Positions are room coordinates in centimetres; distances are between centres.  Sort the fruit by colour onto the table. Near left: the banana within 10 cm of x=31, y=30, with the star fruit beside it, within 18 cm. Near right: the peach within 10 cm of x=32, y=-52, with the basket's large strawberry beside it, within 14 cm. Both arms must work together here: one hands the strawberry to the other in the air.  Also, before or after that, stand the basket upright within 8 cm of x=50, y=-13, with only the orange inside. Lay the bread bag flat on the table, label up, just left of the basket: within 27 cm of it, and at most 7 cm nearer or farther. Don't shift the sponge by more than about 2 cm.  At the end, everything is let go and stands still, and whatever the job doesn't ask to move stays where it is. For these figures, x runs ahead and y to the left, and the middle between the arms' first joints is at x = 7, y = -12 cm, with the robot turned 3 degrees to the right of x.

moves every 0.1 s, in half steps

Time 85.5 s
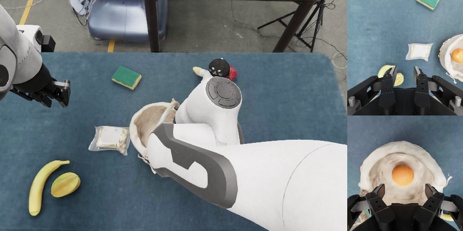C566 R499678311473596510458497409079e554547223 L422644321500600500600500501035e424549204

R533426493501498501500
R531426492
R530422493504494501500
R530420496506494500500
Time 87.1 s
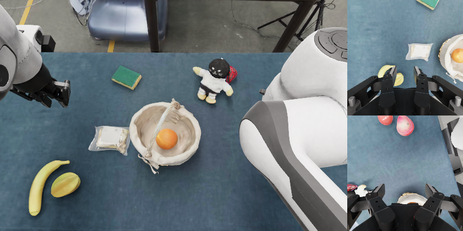C566 R551647301499600500459500409079e565555185 L422644321500600500600500501035e424549204

R511484514501494499500
R504486516501494499500
R504486516501494499500
R504486516501494499500
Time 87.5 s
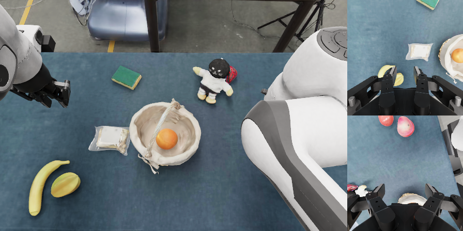C566 R551646301500600501460501408079e565555184 L422644321500600500600500501035e424549204

R503486514
R503492511
R501496507
R499502504
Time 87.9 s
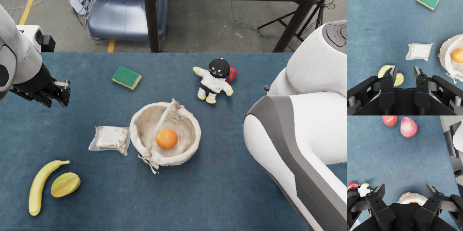C566 R552644302500600502461502408079e565555184 L422644321500600500600500501035e424549204

R497506503
R497506503
R497506503
R499504504
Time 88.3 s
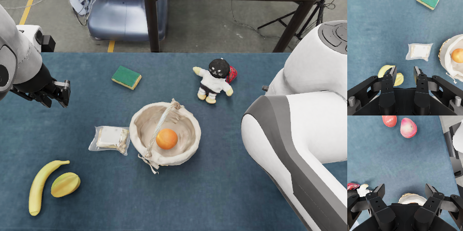C566 R552645302501600501462501408079e564554185 L422644321500600500600500501035e424549204

R499500504
hold
hold
hold
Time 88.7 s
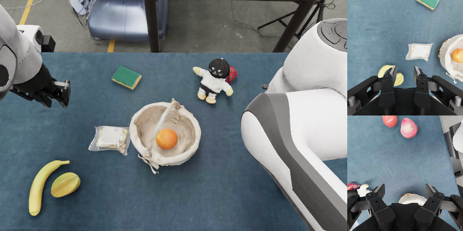C566 R552645303501600501462501408079e564554186 L422644321500600500600500501035e424549204

hold
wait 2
L499498501500500500540
L499498501500500500540
L499498501500500500540
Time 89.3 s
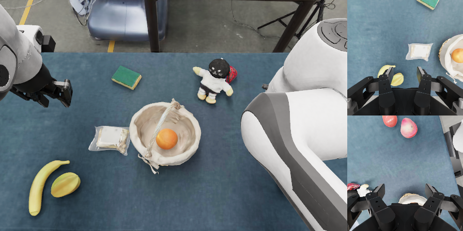C566 R552645303501600501461501408079e564554186 L422644321500600500600500501053e424549204

L499498501500500500538
L499498501500500500526
L499498501500500500515
hold
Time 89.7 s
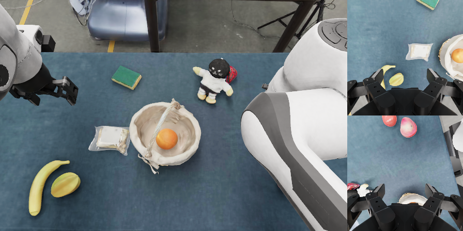C566 R552645303501600501461501408079e564554186 L422643321500600500600500501085e424549204

hold
hold
hold
hold
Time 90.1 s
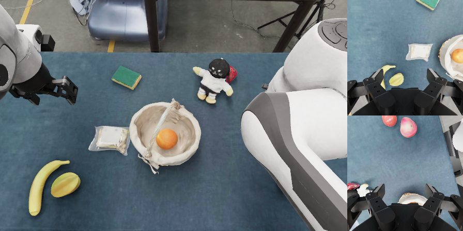C566 R552645303500600501461501408079e564554186 L422643321500600500600500501085e424549204

hold
hold
hold
hold
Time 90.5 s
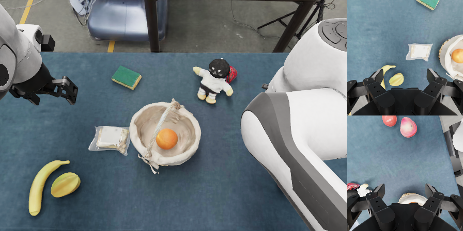C566 R552645303500600501461501408079e564554186 L422643321500600500600500501085e424549205

hold
hold
hold
hold
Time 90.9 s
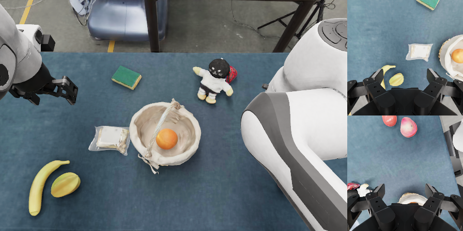C566 R552645303500600501461501408079e564554186 L422643321500600500600500501085e424549205

hold
hold
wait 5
R500504497
R500504497
done
